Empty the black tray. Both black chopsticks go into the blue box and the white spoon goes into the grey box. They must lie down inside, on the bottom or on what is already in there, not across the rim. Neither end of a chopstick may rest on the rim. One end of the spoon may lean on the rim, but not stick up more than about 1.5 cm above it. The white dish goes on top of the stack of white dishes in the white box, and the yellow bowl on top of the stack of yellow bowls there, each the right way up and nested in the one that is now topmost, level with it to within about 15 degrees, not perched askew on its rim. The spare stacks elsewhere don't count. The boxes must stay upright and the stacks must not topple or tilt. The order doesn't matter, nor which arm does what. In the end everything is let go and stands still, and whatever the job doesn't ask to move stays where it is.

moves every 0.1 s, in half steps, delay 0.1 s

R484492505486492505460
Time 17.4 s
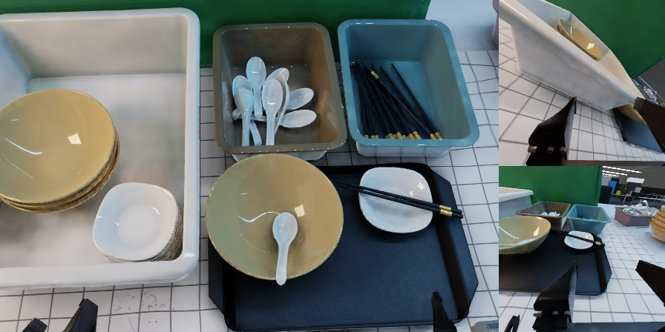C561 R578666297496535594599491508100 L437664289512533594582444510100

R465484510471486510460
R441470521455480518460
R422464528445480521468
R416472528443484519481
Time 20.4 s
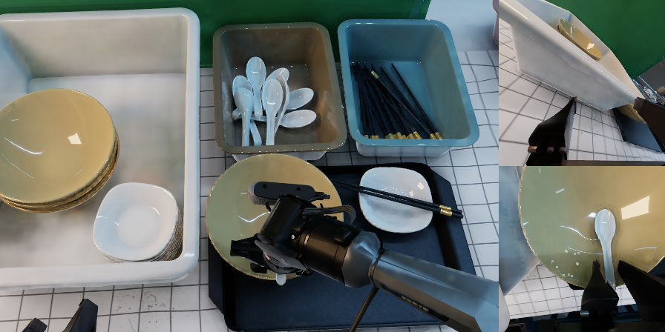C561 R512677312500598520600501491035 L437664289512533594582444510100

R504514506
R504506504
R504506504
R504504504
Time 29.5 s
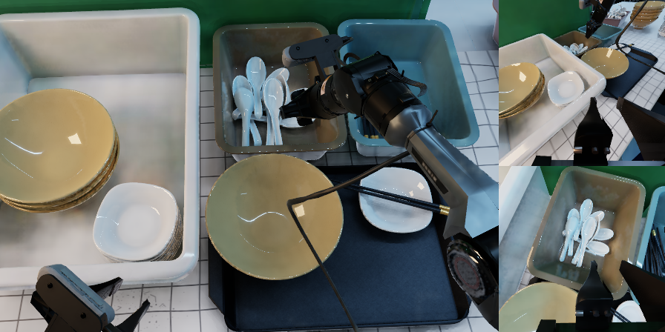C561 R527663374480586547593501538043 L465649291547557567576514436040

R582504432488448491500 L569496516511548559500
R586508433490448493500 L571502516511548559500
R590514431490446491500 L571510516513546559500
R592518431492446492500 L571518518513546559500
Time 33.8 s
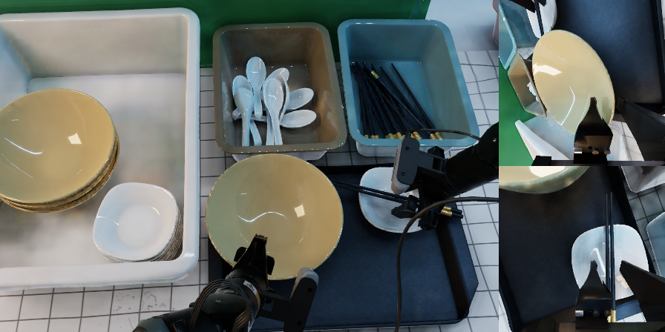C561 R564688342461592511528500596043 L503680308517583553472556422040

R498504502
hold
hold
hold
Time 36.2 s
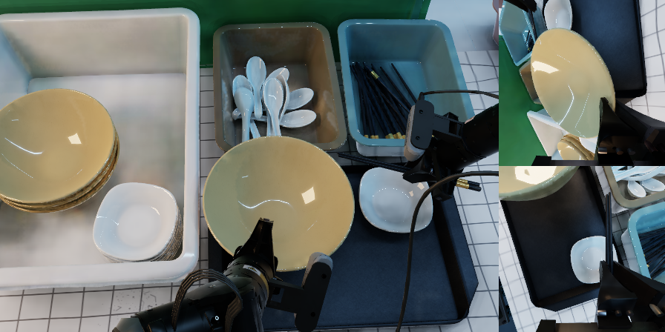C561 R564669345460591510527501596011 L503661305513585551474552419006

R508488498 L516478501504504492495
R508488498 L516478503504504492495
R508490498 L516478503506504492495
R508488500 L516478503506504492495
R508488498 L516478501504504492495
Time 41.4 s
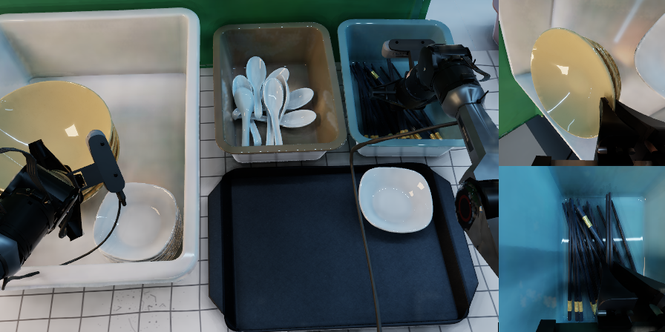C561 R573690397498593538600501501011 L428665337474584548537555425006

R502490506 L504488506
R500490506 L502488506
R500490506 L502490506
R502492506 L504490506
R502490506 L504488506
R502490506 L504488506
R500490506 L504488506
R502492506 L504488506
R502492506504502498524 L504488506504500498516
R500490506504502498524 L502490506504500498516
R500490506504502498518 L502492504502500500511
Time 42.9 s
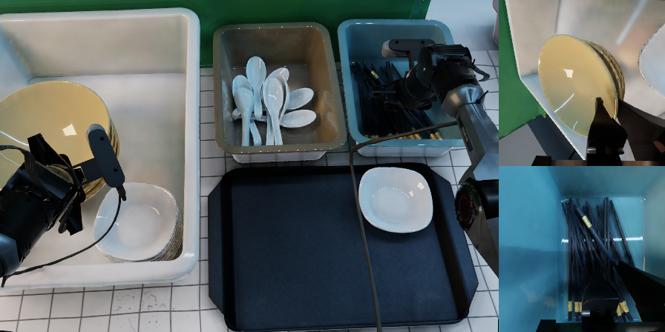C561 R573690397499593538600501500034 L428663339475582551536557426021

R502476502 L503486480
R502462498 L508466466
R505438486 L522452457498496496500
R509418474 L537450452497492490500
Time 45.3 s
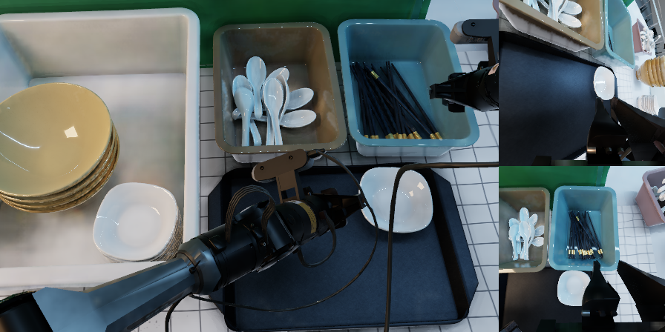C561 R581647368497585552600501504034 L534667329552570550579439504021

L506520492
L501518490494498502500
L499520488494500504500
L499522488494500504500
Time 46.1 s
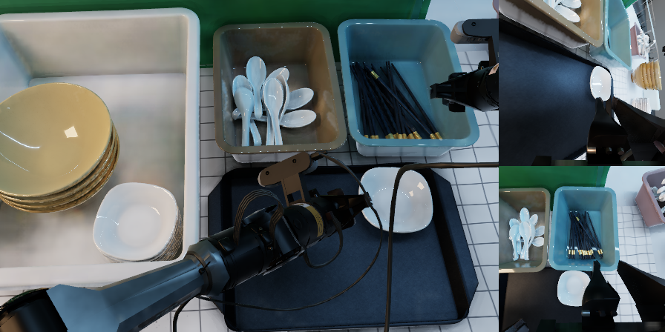C561 R581647368497585552600501504034 L535666329553569550577437505021

L497522488494502506500
L497522490496502506500
L497522490494500504500
L497522490494500504500
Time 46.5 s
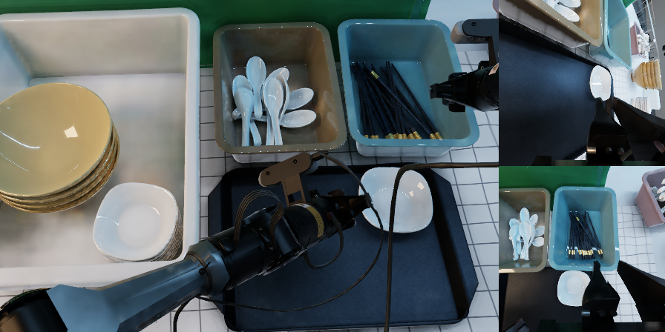C561 R581647368497585552600501504034 L535666329553569550578437504021

L512544503494500506511
L527568515494500506511
L541590528494500506506
L544602534494498506500
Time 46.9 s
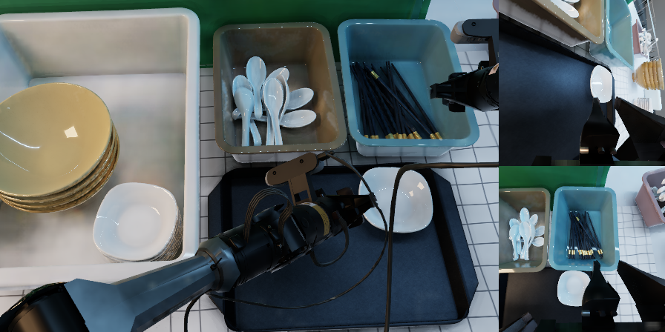C561 R581647368497585552600501504034 L540673332553569549578437505032

L540592534494498506500
L532582532496498506500
L525564525496500504500
L521556523
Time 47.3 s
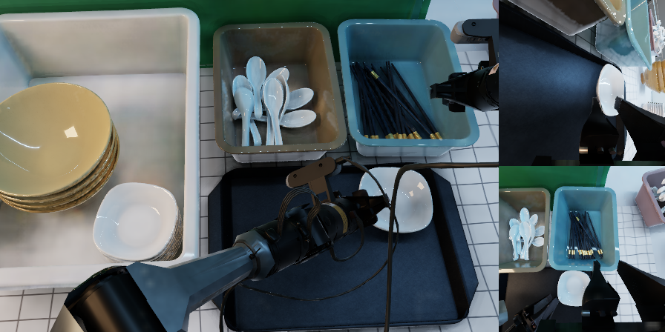C561 R581647368497585552600501504034 L547684337552570549578438505032

L513548519
L509544515496498504500
L502536506496498506500
L496528500496498506500
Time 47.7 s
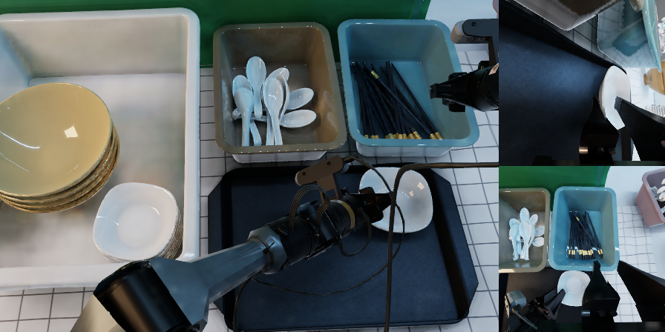C561 R581647368497585552600501504034 L551688341553569549578437505032

L492522496494498506500
L488522495494498506500
L488524495494498506500
L488526493494500508500
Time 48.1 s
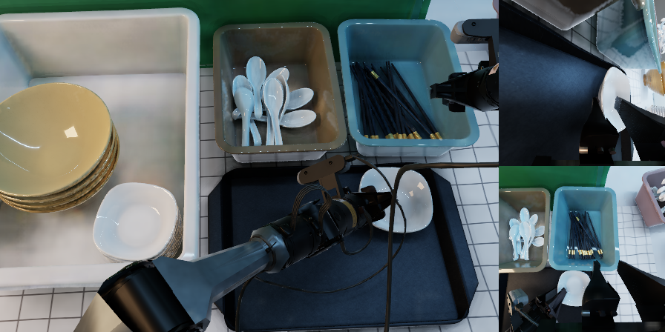C561 R581647368497585552600501504034 L551688341553569550578437505032

L488526493494500506500
L488526493494500506500
L488526493494498506500
L488524493494498506500
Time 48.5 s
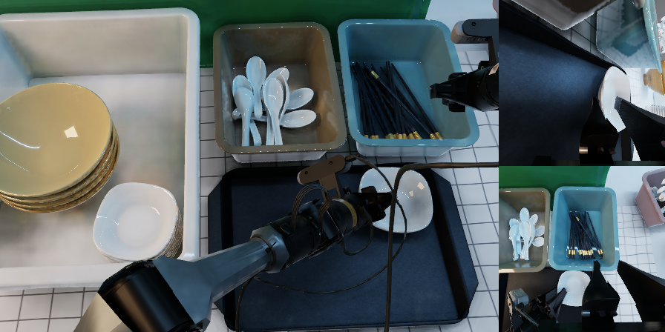C561 R581647368497585552600501504034 L551688341553569549578437504032

L488524493494498506500
L488524493494498506500
L488524493494498506500
L488526493494498506468
L488526493494498506468
L488524493494498506483
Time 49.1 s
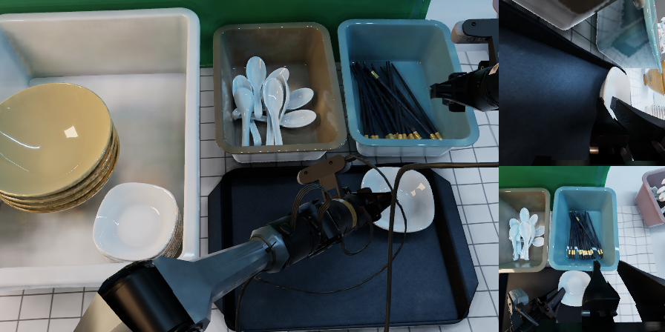C561 R581647368497585552600501504034 L551688341553569549577437504012

L486524493494498508500
L486524495494498508500
L486524495494498508500
L486506497496498506496
L484486499498500506496
L476448497
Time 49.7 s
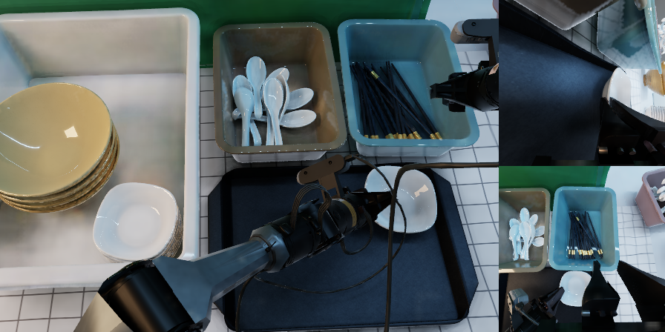C561 R581647368497585552600501504034 L551688341553569549578437505006

L470412490
L469388488
L469382486
L479430489
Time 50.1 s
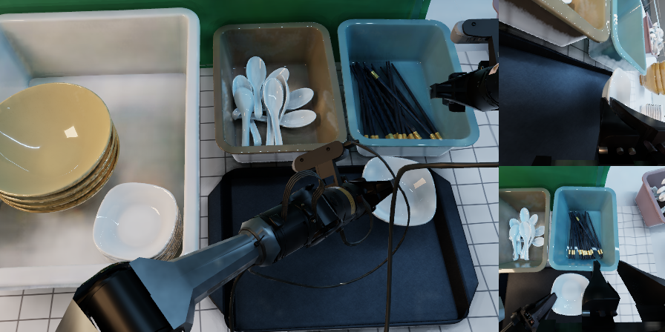C561 R581647368497585552600501504034 L547673340551570549579439504006

L486478491
L492504494
L492510494
L494508494
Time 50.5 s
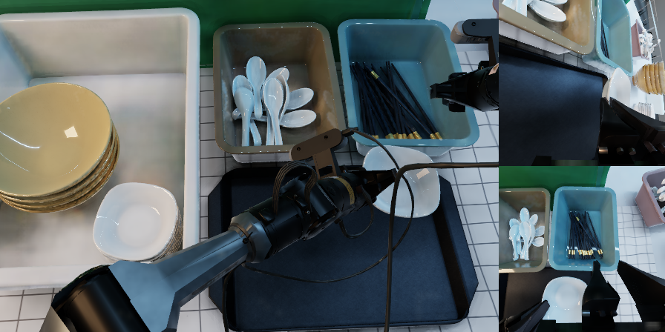C561 R581647368497585552600501504034 L546669340552570550579438504006

L494508494
L494506494
L494506496
L496506496
L496506496
L496506494
L496506496
L496506496
L494506496
L496506496
L464484492492498502496
L434462490488496505496
L395440486484496507496
L375426483482498507496
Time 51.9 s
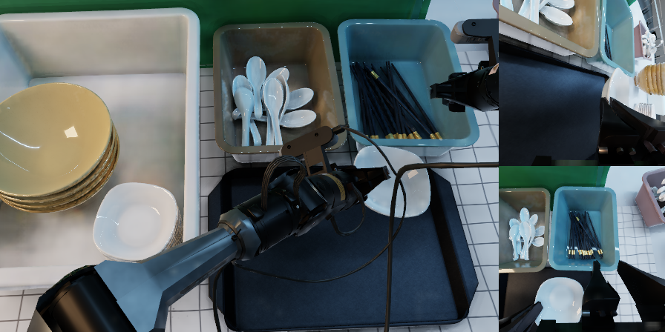C561 R581647368497585552600501504034 L538665340549573548580441508005

L363428479480502507496
L359436472480504505496
L358446466482506505496
L360452464482506503496
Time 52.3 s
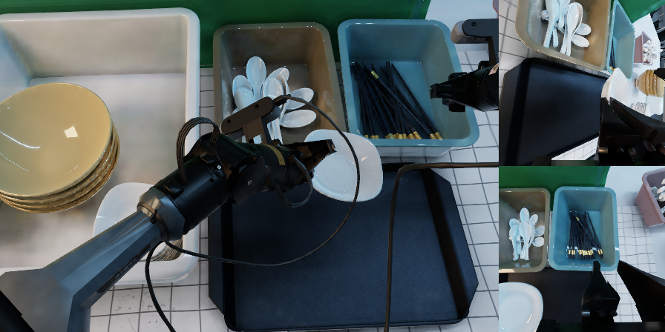C561 R581647368497585552600501504034 L518653339547577543581443512005

L360460464486508501496
L358464464488508497496
L358472466492506496496
L360476466494504496496
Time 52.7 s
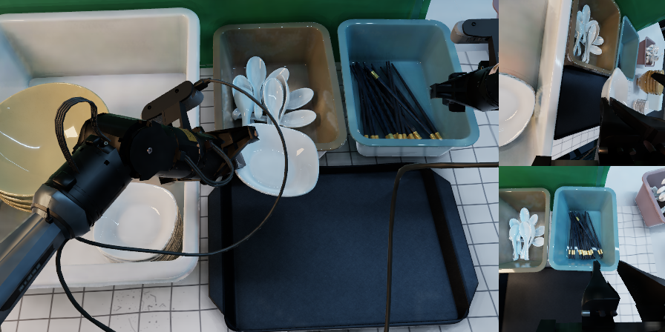C561 R581647368497585552600501504034 L489644336547579539582445515005

L362486468498504496496
L362492468500502496496
L362502468504502496496
L364508467508502496496
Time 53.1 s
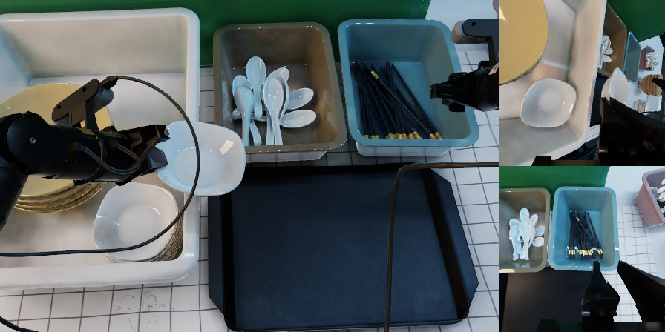C561 R581647368497585552600501504034 L462641334545579542582444515005

L388520462510508497496
L412528461510514497496
L458544464508524496496
L492556468506532494496
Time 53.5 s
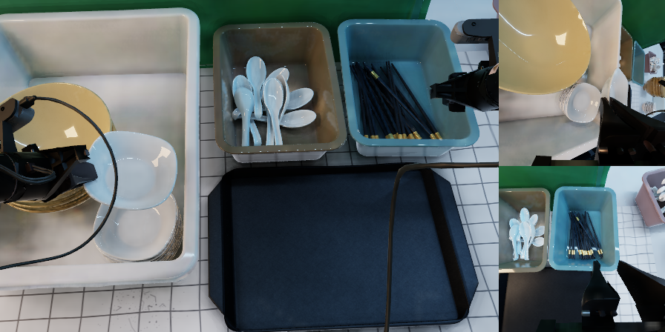C561 R581647368497585552600501504034 L442646330544577546584446510005

L517568473502532492496
L529576480500530492496
L525572487499518490496
L518564493498510492496
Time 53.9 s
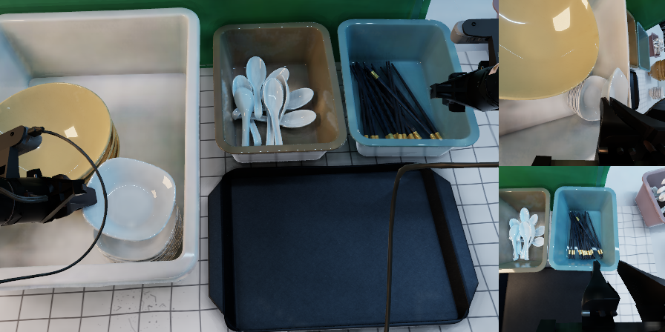C561 R581647368497585552600501504034 L443656327550576541584446496005

L516548497498504492496
L516540495499502490496
L516526495499502490496
L516514493497502490496
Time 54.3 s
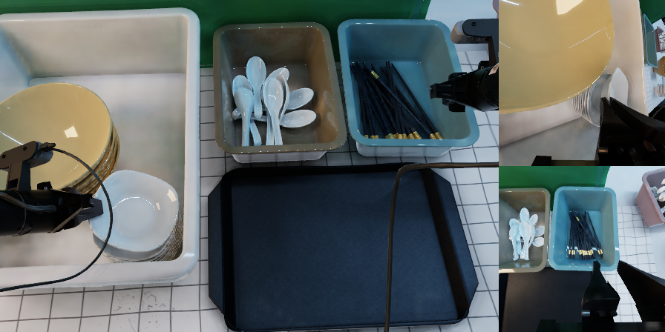C561 R581647368497585552600501504034 L443663327551576541584447494005

L516508493497502490496
L516508493495502490496
L516508493495502490496
L517508491495502490496
L517506491495502490496
L517506491495502490496
L517506491495502490496
L516506493497502490496
L516508493497502490496
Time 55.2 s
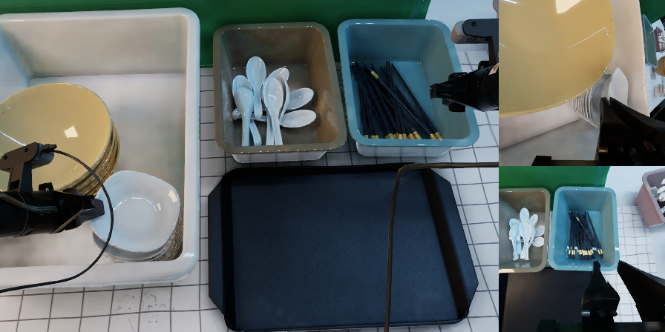C561 R581647368497585552600501504034 L444664327551576541584446494005

L514506493496500492496
L512506493496500494496
L512506493496500494496
L510506493494500494496
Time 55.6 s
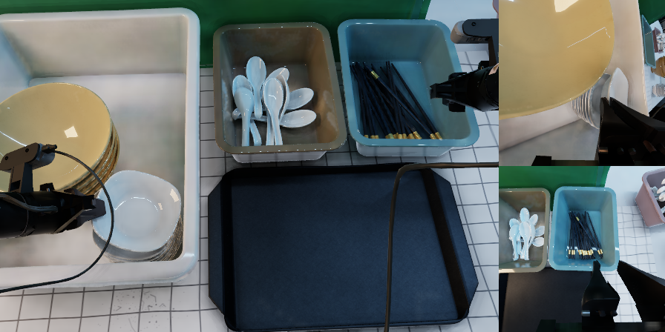C561 R581647368497585552600501504034 L444664327552575541584446494005

L510506493494500494496
L510506493494502494496
L510506493496502494496
L510506493496500494496
L510506493496500494496
L510506493496500494496
L510506493494500494496
L511506491494502494516
L510506493496502494516
L510506493496500494511
L510506493496500494500
L510506493496500494500
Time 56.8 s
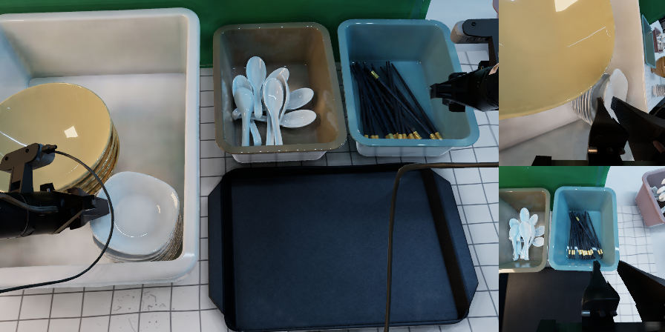C561 R581647368497585552600501504034 L444664327552575541584446494020

L510504493496502494500
L497484482496502494500
L484466471496502494500
L478436467514502493500
L480414465532504492500
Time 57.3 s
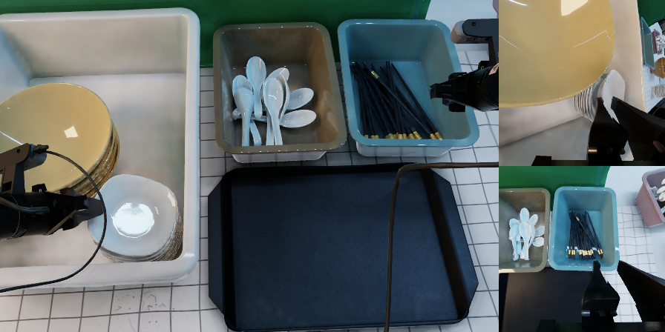C561 R581647368497585552600501504034 L441661326552574542583445495020

L494396470553506491500
L507388474565508487500
L517398481563508487500
L519410485557508489500
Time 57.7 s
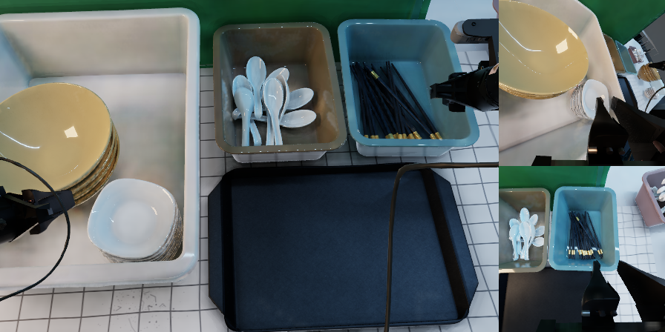C561 R581647368497585552600501504034 L437642322553555565582448476020

L519446489534508492500
L517474491516508493500
L515492491504506494500
L513498491502506494500
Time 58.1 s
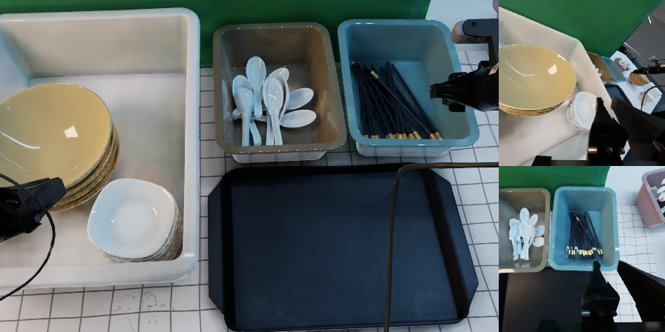C561 R581647368497585552600501504034 L438635322554545571581451468020

L513500491500504494500
L513500491500504494500
L514498493500504492500
L512498493500504492500
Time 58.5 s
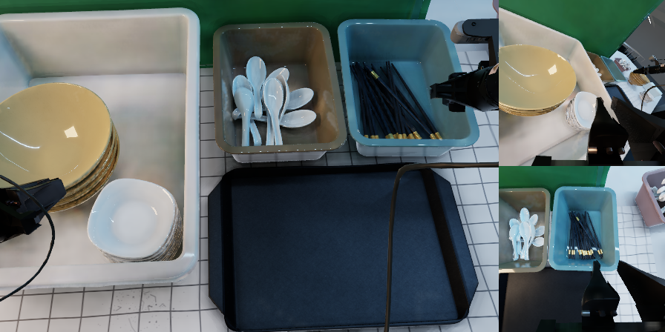C561 R581647368497585552600501504034 L438635322554544571581452468020

L512500493500504492500
L512500493500506494500
L512500493500506494500
L512500493500506494500
L512500493500506494500
L512500493500504494500
L512500493500504494500
L512500493500504494500
L512500493500504494500
L512498493500504494500
L510498495500506494500
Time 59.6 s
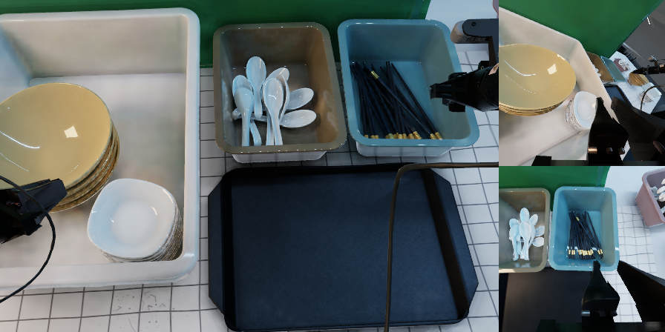C561 R581647368497585552600501504034 L438636322555544571581451468020

L508498496
L506498496
L504500498
hold
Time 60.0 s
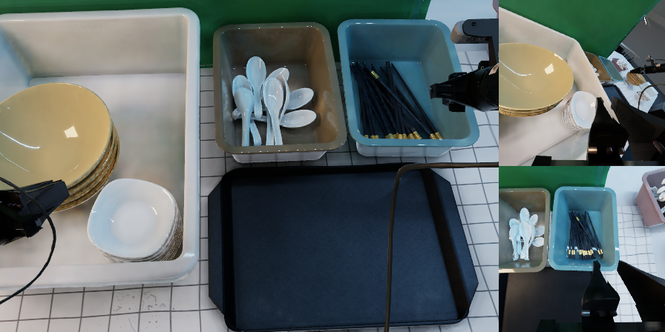C561 R581647368497585552600501504034 L439635321556543571580450467020

done
